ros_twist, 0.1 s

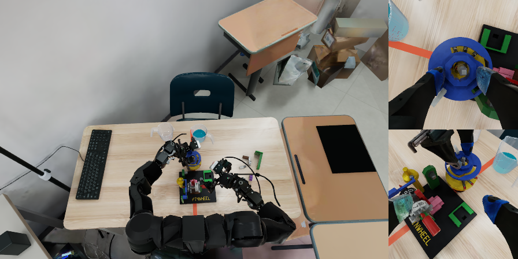R 294 -68 181, 55 65 -52, 76 -65 0, 91. L 392 3 126, 14 -48 -87, -96 -29 0, 40. Camera -87 -10 1242, 50 0 -87, -3 -100 -2

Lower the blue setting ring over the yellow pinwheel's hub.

right_twist: {linear: {x: 0.000, y: 0.000, z: 0.000}, angular: {x: 0.00, y: 0.00, z: 0.00}}
right_gripper: {position: 0.091}
left_twist: {linear: {x: 0.006, y: -0.003, z: -0.023}, angular: {x: 0.00, y: 0.00, z: 0.00}}
left_gripper: {position: 0.026}
